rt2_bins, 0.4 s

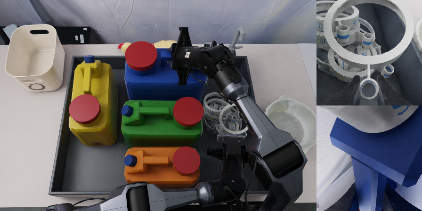R 467 -39 291, 58 39 -71, -78 2 -62, 25. L 239 -250 116, 75 -31 -58, -21 -95 23, 18. Camera 2 23 920, 42 -2 -91, -2 -100 1

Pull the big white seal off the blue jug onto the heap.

0 128 128 128 128 128 128 255 130 129 124 130 130 134 255
